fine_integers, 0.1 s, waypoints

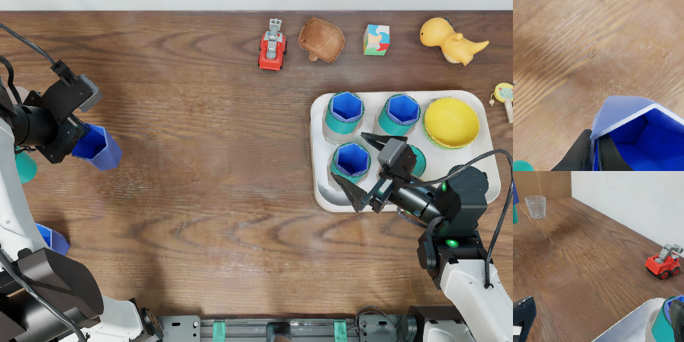R 292 -121 216, 62 76 -16, 78 -62 7, 87. L 336 342 233, 34 -29 -89, -68 -73 -3, 6. Camera 35 51 906, 32 -1 -95, -1 -100 1
29233,-12070,21585,-18369,-9583,-16115,8696,33623,34156,23315,27202,-10800,6569,576

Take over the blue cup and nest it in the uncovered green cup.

29416,-8244,22331,-18487,-9558,-16175,8708,33814,29856,23273,26886,-10818,6455,0
